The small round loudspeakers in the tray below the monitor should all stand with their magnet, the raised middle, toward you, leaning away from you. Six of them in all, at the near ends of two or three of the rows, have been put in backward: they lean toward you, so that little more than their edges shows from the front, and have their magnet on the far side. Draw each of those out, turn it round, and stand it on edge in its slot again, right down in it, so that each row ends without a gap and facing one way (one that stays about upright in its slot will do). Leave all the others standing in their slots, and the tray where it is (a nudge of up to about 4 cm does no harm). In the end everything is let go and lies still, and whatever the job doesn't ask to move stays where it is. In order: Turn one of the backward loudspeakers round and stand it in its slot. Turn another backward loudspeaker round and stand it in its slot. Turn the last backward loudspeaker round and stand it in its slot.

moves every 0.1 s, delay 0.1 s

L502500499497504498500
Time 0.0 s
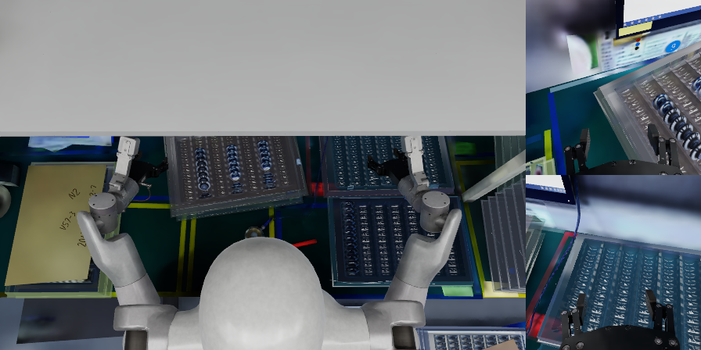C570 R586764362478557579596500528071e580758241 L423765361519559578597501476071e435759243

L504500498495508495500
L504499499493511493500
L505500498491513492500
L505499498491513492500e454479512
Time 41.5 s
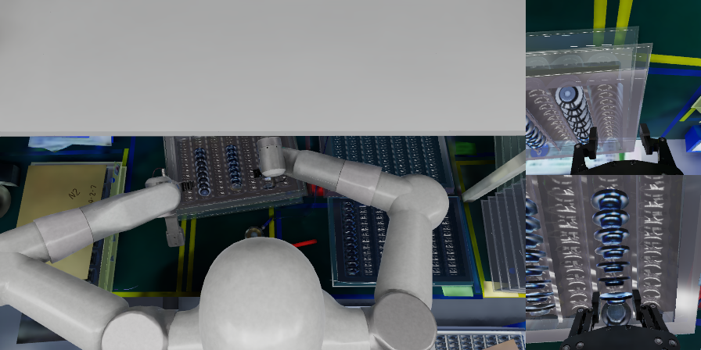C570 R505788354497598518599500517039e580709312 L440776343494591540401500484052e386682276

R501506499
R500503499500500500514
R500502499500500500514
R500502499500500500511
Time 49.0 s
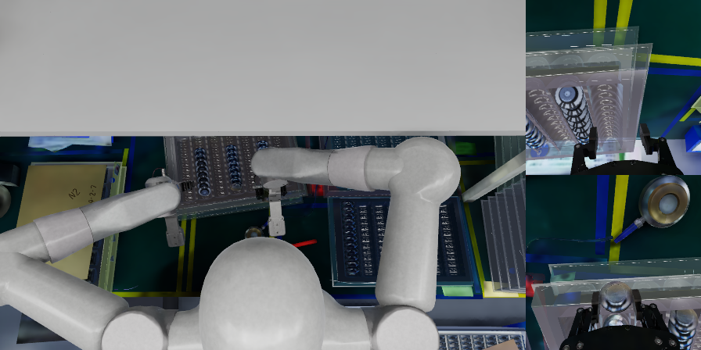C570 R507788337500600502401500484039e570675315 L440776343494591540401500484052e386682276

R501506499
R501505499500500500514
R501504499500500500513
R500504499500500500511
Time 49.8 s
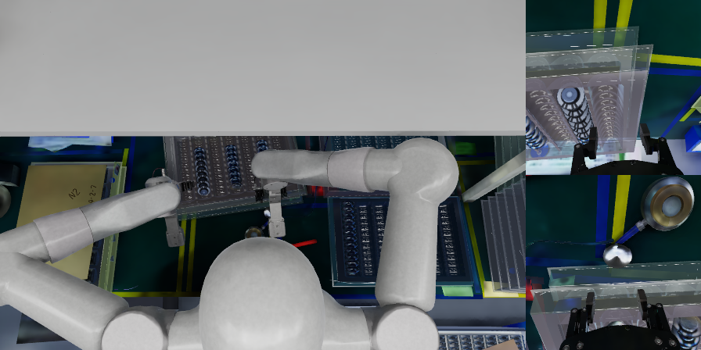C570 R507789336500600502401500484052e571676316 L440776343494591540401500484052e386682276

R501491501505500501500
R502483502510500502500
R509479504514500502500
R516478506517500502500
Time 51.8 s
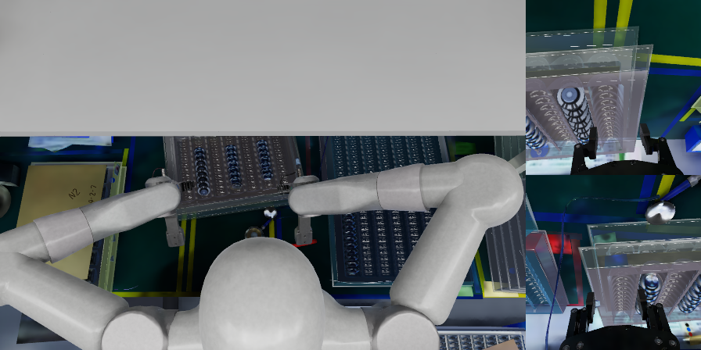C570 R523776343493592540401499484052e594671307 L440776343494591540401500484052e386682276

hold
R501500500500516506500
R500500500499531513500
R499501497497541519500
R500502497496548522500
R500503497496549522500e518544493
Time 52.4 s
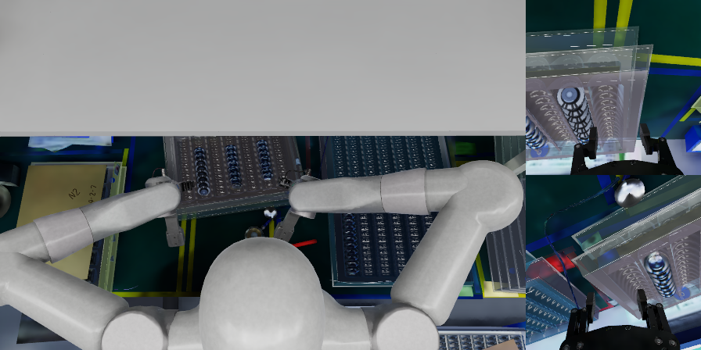C570 R523775344494591541408479534052e598678306 L440776343494591540401500484052e386682276

R499503497496549523500e516550491
R499506493495550524500
R500506495494547524500
R500506495495525514500
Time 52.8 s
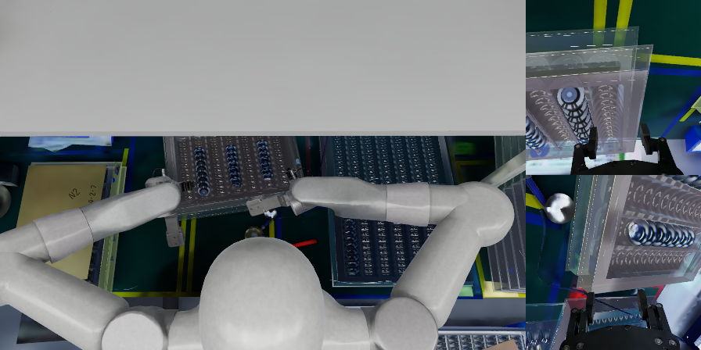C570 R523774345493591542467458585052e603695303 L440776343494591540401500484052e386682276

R502507495496506504500
R500502499
hold
hold
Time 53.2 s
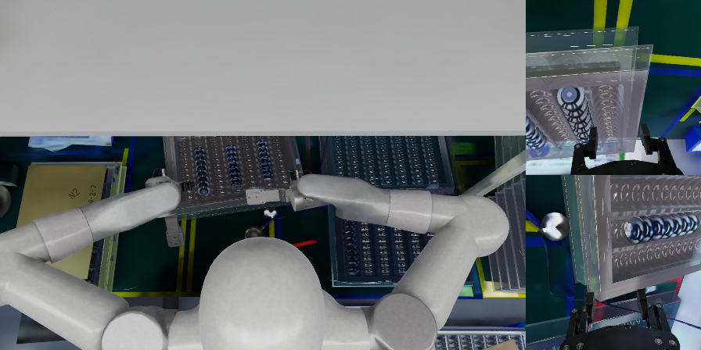C570 R523776343491592539481460590052e606703300 L440776343494591540401500484052e386682276

hold
R500500499501504503500
R498500498502508507500
R497501494502512509500
R496500494503515510500e501475505
R495496496504518512500e503494499
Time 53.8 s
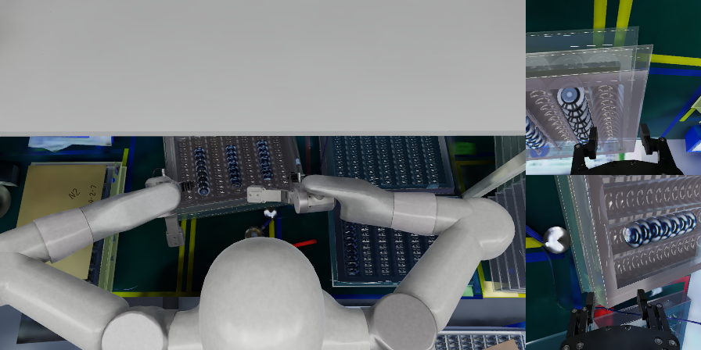C570 R521777342484590541498458591052e608703298 L440776343494591540401500484052e386682276

R494497494504519514500e506516490
R493500490503519514500
R490503486502516514500
R488510482500514513500e501531485
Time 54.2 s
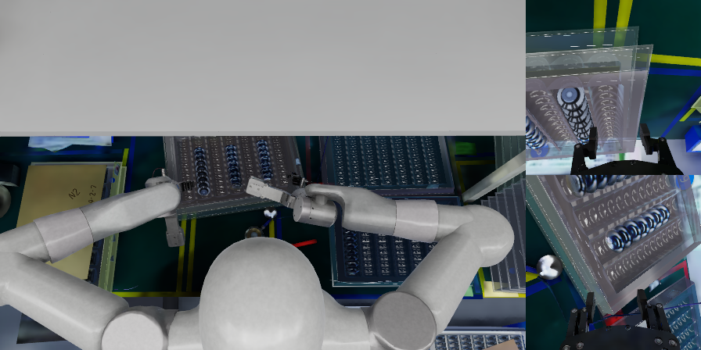C570 R518774341480584551526454585052e609708295 L440776343494591540401500484052e386682276

R488512483500514513500e498522490
R487512486502513512500
R487515484501513512500
R487518484501513513500
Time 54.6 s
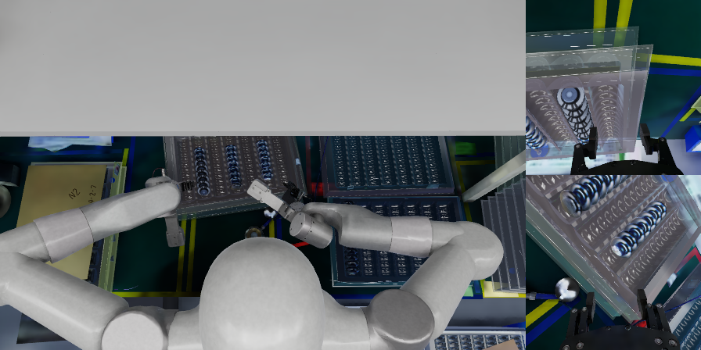C570 R514778336476578558552459575052e609719290 L440776343494591540401500484052e386682276

R487519485501513513500e493524487
R489522486500513512500e492524486
R490522488501513512500
R493523489501513512500
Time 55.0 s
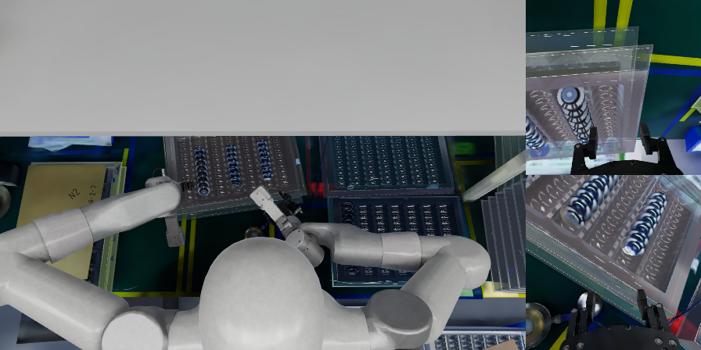C570 R509784333474571566573469561052e606729284 L440776343494591540401500484052e386682276

R495522489501512511500
R497515492500508507500
R497513494499507506500e495517482
R498510499501509508500e495518479
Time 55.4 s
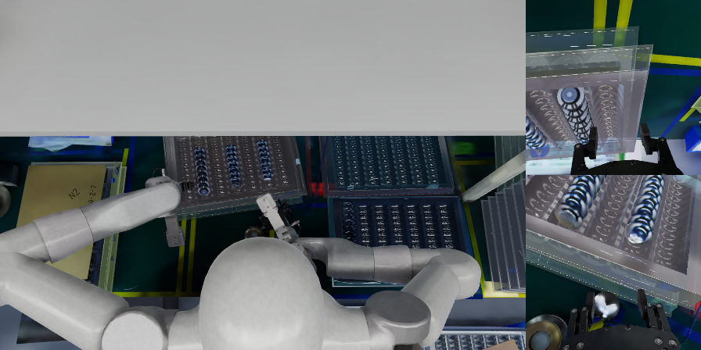C570 R508791331475566571585480548052e604736279 L440776343494591540401500484052e386682276

R499513495500508508500
R499508496500504504500
R499506498500505504500
R499505499501507506500e494512484
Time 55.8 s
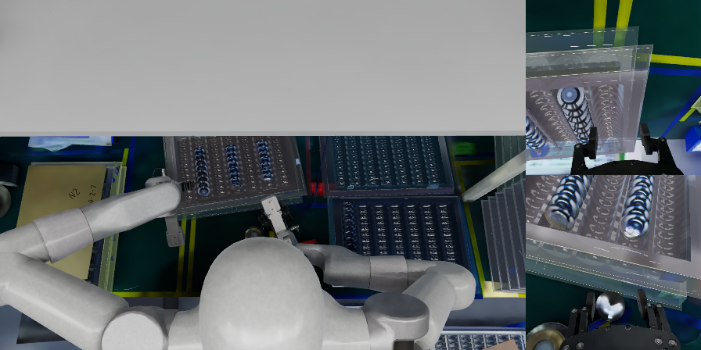C570 R508794330477563575592488538052e602742272 L440776343494591540401500484052e386682276

R499506499501507506500e494513480
R499508496500507506500
R499507497501508507500
R500505499501509508500
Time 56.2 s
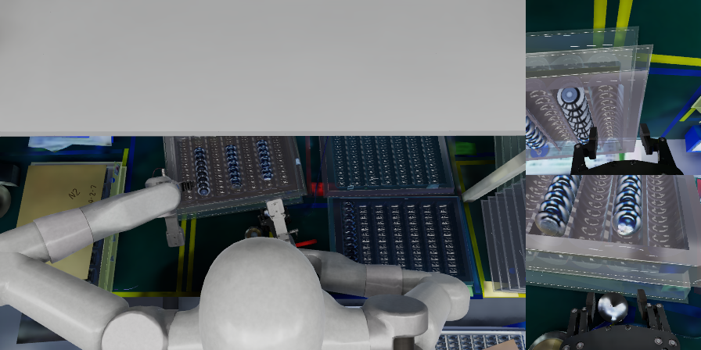C570 R508796330479559578596495529052e600745267 L440776343494591540401500484052e386682276

R500503499500505505500e495508486
Re498505490
R500502498
hold
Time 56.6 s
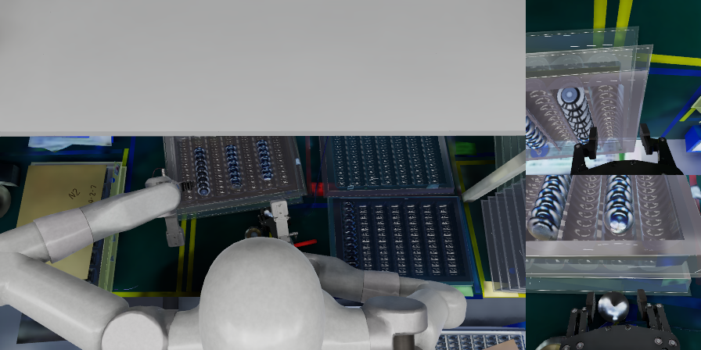C570 R508797330481558579597501523052e599747263 L440776343494591540401500484052e386682276

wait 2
R498502498
R498503497
R498505495
R499503496e497505489
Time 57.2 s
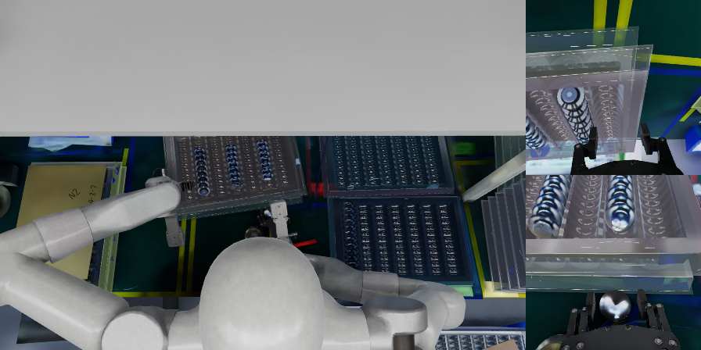C570 R507798329481558579597501523052e598748262 L440776343494591540401500484052e386682276

R499504498e497505487
R500507498
R500507499
R500505500
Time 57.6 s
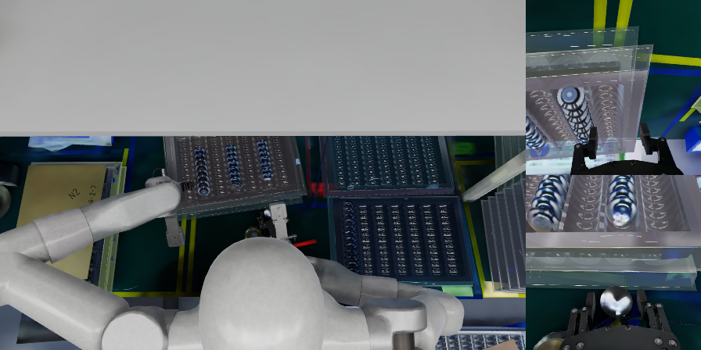C570 R507800329481558579597501523052e598749258 L440776343494591540401500484052e386682276

R500505499e497504490
R500504499e497504489
R500505498
R500503499
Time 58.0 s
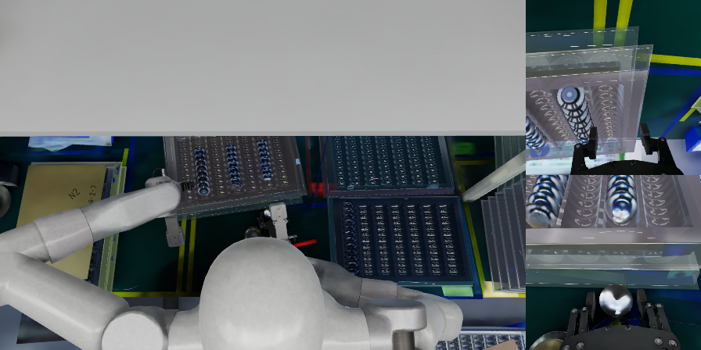C570 R507801329480558579597501523052e597750256 L440776343494591540401500484052e386682276

R500502500
hold
R500502500e497503492
R499502500e497503490
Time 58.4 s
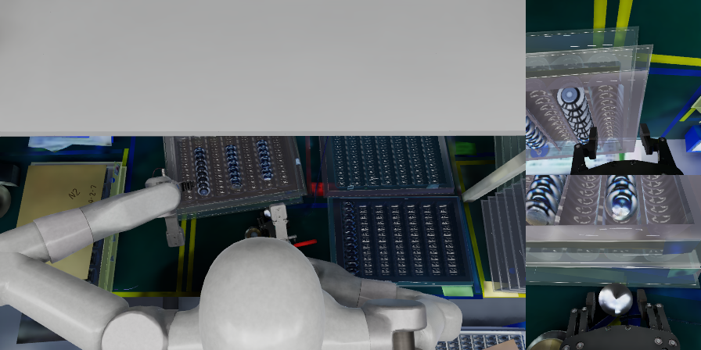C570 R507802329480557580597501524052e597751256 L440776343494591540401500484052e386682276

R500504498
hold
hold
hold
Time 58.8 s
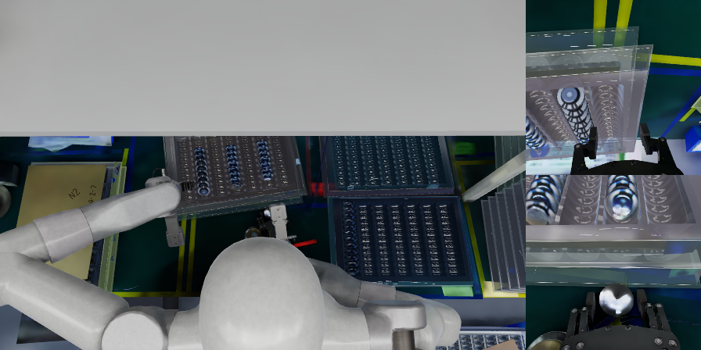C570 R507803329480558579597501523052e596751254 L440776343494591540401500484052e386682276

hold
R500500499
R500499498
R500499498500500500472
R500499499500500500472
R500499499500500500482
R500499499500500500485
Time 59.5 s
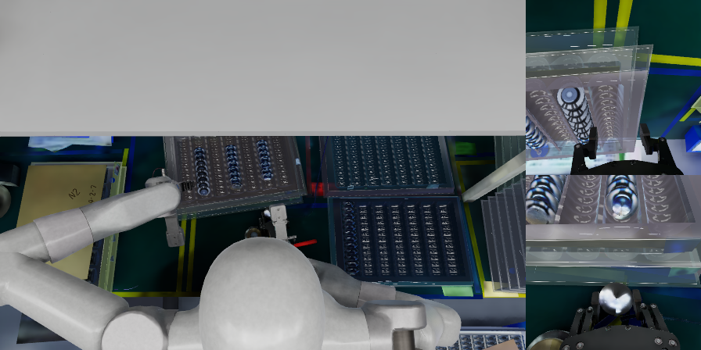C570 R507803329481558579597501523040e596751254 L440776343494591540401500484052e386682276

R500499499500500500485
R500499500500500500485
R500495499
R500490499
R500483499
R501478499e500501489
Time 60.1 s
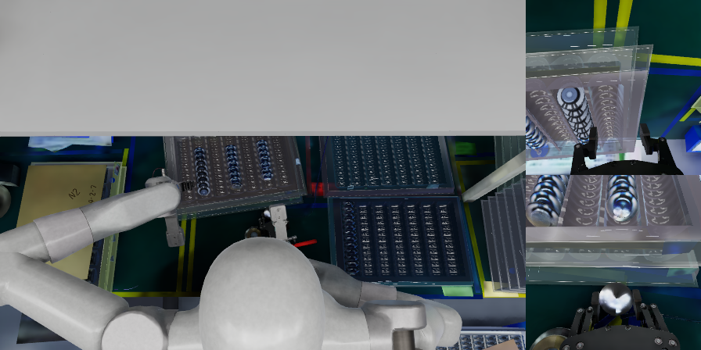C570 R507799328481558579597501523040e597751253 L440776343494591540401500484052e386682276

R501473501e498502486
R499473500
R499482501
R499493501
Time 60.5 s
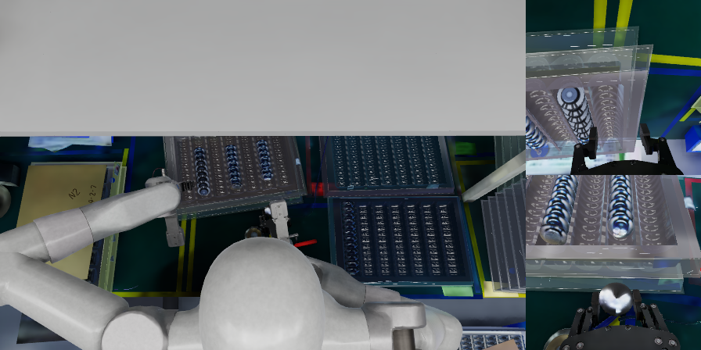C570 R508790328481558579597500523040e597751250 L440776343494591540401500484052e386682276

hold
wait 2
R501490503500496499490
R501480505499493499490
R503474517498490499490
